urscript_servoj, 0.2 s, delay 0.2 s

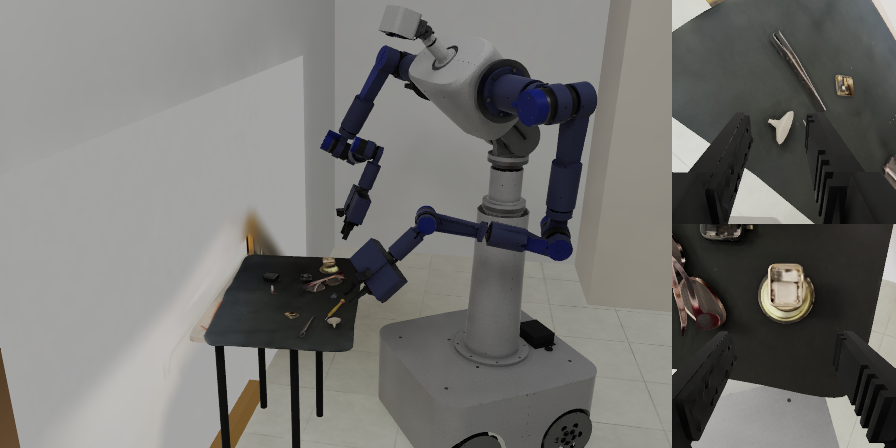R joints -23 69 22 -120 6 106 84, 289 -205 131, 36 -9 -93, -26 -97 0, 44. L joints 49 98 -61 -100 13 57 -51, 426 196 113, 63 -27 -73, 21 -85 49, 23. Camera 1007 1675 898, -32 -88 -34, -94 34 0
servoj([-0.4038, 1.2111, 0.3815, -2.1023, 0.0982, 1.8517, 1.4743]) # right
rq_move(118) # right
servoj([0.8492, 1.7166, -1.0621, -1.7384, 0.2239, 0.9876, -0.8874]) # left
rq_move(183) # left

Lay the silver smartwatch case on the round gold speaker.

halt
